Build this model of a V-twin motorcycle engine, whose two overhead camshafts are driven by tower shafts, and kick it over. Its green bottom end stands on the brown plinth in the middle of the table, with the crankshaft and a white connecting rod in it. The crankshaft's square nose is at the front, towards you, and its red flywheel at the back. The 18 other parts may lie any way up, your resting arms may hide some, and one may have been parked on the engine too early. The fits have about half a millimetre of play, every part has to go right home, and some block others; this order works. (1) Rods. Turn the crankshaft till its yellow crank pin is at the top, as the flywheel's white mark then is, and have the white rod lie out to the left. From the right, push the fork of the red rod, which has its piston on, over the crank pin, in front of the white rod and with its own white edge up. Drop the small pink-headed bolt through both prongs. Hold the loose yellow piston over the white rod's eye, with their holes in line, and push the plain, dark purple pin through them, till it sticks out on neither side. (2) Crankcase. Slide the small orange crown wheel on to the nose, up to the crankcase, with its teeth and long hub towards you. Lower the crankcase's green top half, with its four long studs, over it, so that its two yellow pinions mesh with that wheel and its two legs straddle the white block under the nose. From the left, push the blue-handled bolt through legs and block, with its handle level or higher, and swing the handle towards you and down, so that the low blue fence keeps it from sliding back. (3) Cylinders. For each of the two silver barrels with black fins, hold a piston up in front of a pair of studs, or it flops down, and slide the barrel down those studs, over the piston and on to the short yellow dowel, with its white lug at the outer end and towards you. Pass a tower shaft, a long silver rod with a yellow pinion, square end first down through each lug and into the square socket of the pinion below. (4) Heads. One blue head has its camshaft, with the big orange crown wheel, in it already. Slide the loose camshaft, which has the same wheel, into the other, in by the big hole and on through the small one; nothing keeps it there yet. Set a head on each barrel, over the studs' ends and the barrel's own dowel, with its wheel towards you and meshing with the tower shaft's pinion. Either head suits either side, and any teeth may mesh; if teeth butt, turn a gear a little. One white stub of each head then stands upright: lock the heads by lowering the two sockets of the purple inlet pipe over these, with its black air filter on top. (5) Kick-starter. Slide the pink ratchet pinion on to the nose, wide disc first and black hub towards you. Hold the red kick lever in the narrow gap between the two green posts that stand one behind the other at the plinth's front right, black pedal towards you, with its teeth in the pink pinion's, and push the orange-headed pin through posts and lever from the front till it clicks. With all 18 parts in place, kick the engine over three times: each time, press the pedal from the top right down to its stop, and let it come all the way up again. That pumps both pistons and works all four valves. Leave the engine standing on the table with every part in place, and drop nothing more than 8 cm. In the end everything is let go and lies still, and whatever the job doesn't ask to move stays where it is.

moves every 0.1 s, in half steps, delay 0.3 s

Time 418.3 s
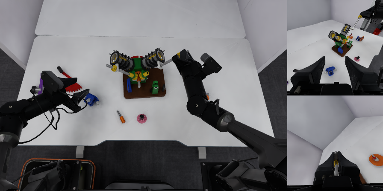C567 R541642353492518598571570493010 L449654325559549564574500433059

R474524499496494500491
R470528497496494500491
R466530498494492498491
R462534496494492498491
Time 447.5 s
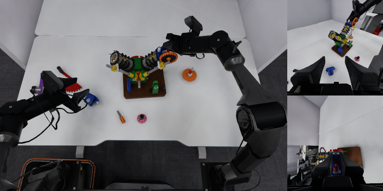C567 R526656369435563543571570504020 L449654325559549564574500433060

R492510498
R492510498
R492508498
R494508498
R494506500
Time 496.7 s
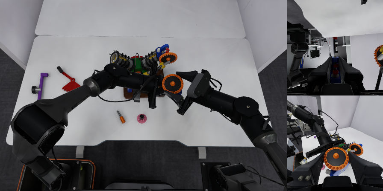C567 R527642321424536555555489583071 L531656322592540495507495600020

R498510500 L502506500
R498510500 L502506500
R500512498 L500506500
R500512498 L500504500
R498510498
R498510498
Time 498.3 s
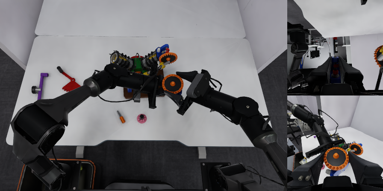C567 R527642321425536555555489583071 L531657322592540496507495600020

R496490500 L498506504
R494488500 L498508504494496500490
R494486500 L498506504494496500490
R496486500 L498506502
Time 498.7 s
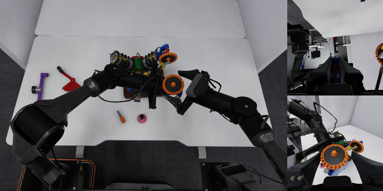C567 R528645322426539555556491582093 L531656321592540495509492599020

R496488500 L498508502
R496488500 L498508502
R496490500 L498508502
R496492498 L498508500
R498494498 L498508500
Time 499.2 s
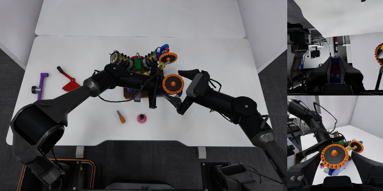C567 R528645322426538555556490582093 L531655322592539496507493600020

R498494498 L500508498
R500494500 L500508500
R500496498 L500506500
L500506500
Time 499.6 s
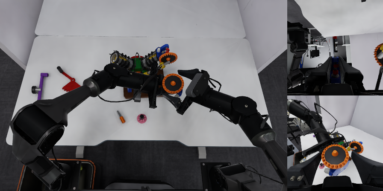C567 R527644322426538555555489583093 L531656322592539496507494600020

L500506500
L500506500
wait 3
R514492489 L477490515516504503490
R529486479 L455476528530506505490
R547498482494508498500 L440462539542506506490
R558518489488514499500 L428446550548506506490
R564544505482524497467 L432442547548506506490
R567560517478528497467 L438444543546504506490
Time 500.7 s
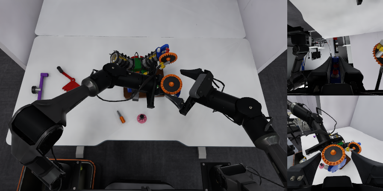C567 R531641320426537556556488582093 L527655324591542498510484598020

R557558517480526497481 L450454534538504504490
R555558521482528497500 L446456537538504506490
R557560523482530497500 L436454541542504508490
R543548518484522497500 L426454550549502510490
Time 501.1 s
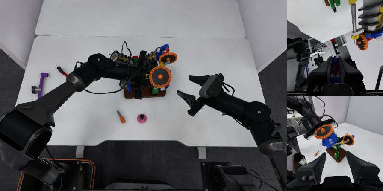C567 R540647321433542561566495575061 L518648330589545505513462592020

R527534511488514499500 L423458554551502510490
R512524505492506498500 L421468556551500512490
R508520504494504498500 L419476556549502514490
R508518504494504498500 L436482543537500512490
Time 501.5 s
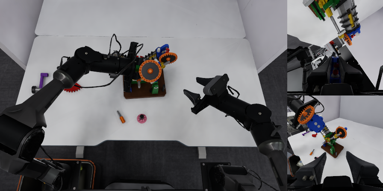C567 R546652324441547566574498568061 L508642337587547513518444581020

R508518504496504498500 L436486543535500512490
R506516502 L430488547537500514490
R504510502 L438488543535502512490
R502504502 L432488549537502514490
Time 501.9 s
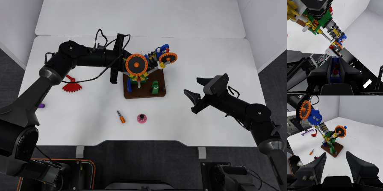C567 R547653324441548565574499567061 L497641344584549522523430568020

L428490552539502518490
L440492543531502515490
L436496547531502519490
L430498551533504522490
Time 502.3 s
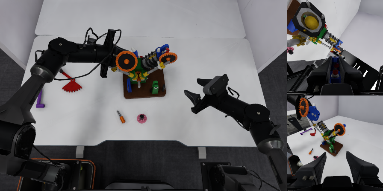C567 R548655324442549565575500566061 L488640351581550530529421554020

L444496541527502517490
L440498541529504521490
L434500543531506527490
L430504543536508532490
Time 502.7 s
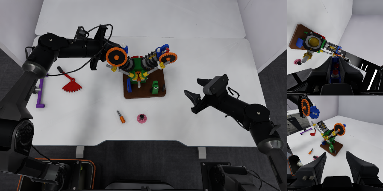C567 R548655324442549565575499566061 L479641357577553536538417540020

L428508544536506536490
L434514535532506539490
L439518529530506539490
L449516526528502533490
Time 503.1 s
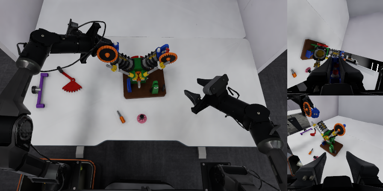C567 R547655324442549566575499566061 L470642362571557541552418524020

L455512524523500527490
L467512518517496517490
L477510511513496511490
L486508509510496508490
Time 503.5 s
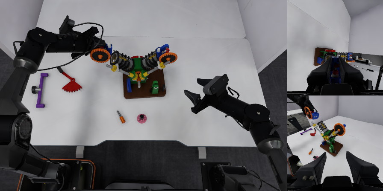C567 R547655324442549566575499566061 L465645364563563545567426511020

L494506508508496506490
L500504508506494504490
L504504506506496502490
L504504506506496502490
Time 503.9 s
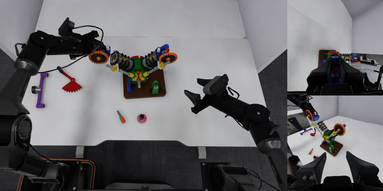C567 R547655324442549566575499566061 L463649365560565547570429508020

L502502506506496500490
L502498508506494500490
L502498508506494500490
L502498508504496500490
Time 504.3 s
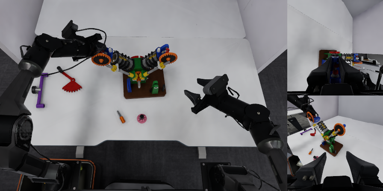C567 R547655324442549566575499566061 L466651364559565547571430508020

L500498508504496500490
L496496508504496500490
L494496508504496500490
L492494508504496500490
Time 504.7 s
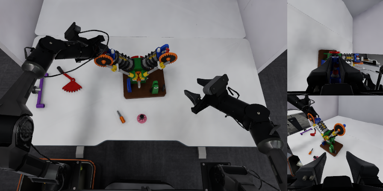C567 R547655324442549566575499566061 L467652364559565547571430508020

L492494508
L492494508
L492494506
L494494506
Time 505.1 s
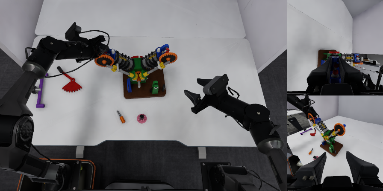C567 R547655324442549566575499566061 L468652364559565548570430508020

L494496504
L496494502
L496496502
L496496500
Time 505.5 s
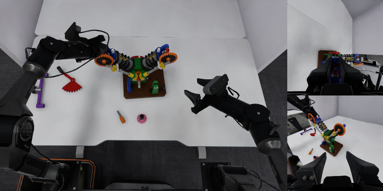C567 R547655324442549566575499566061 L467652365559564549570429508020

L498498500
hold
hold
hold
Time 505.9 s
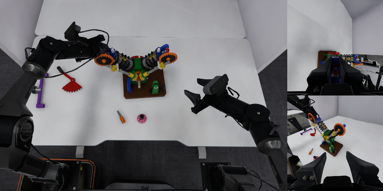C567 R547655324442549566575499566061 L467652365559564549570429508020

L500504500
L500506502502500502490
L500506502
L500506502
L500504500
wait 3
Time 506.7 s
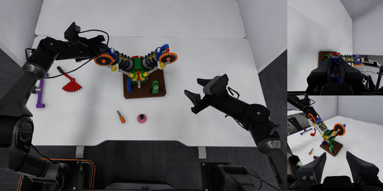C567 R547655324442549566575499566061 L467652365558564550571430507020

hold
L502502500
L504502500502502500490
hold
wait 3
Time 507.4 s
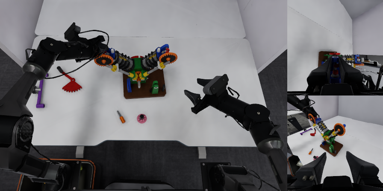C567 R547655324442549566575499566061 L467653365558564551571430507020

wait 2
L504502500
L504504500
L504504500
L504506500
L504506500
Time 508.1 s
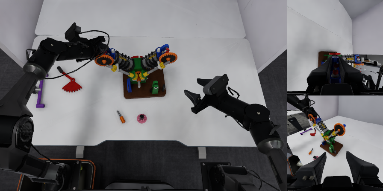C567 R547655324442549566575499566061 L468653365558563551571430506020

L504506502
L504506502
L504508502
L506508500
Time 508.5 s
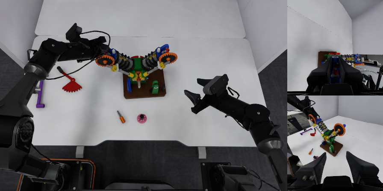C567 R547655324442549566575499566061 L468653365558563551571430506020

L508510500
L508510500
L508510500
L508510502
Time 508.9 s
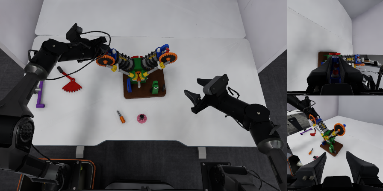C567 R547655324442549566575499566061 L468654365558563551571430506020

L510510502
L510510502
L510510502
L510510502
